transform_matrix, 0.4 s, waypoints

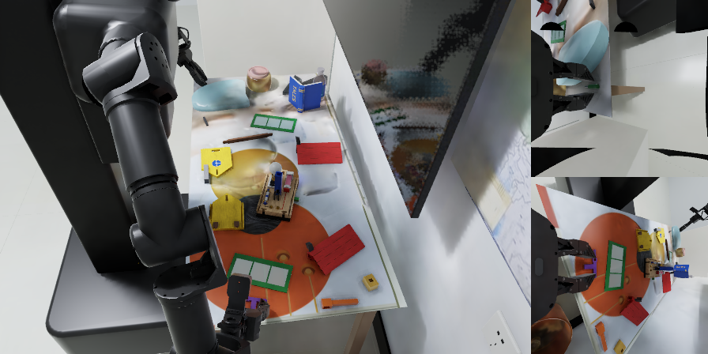R 206 -377 30, 18 69 -71, 97 -25 0, 40. L 64 713 35, 50 -3 -87, 6 100 0, 31. Camera 194 -895 1032, 7 70 -71, 100 -9 0
right matrix: 0.176 0.969 0.175 0.206 0.684 -0.249 0.685 -0.377 0.707 -0.001 -0.707 0.030; gripper: 0.040
left matrix: -0.865 0.065 0.498 0.064 0.057 0.998 -0.031 0.713 -0.499 0.001 -0.866 0.035; gripper: 0.031

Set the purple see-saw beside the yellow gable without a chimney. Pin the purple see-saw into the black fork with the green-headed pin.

right matrix: 0.178 0.968 0.175 0.209 0.685 -0.250 0.684 -0.369 0.706 -0.002 -0.708 0.021
left matrix: -0.866 0.059 0.497 0.069 0.051 0.998 -0.030 0.712 -0.498 -0.001 -0.867 0.022; gripper: 0.030
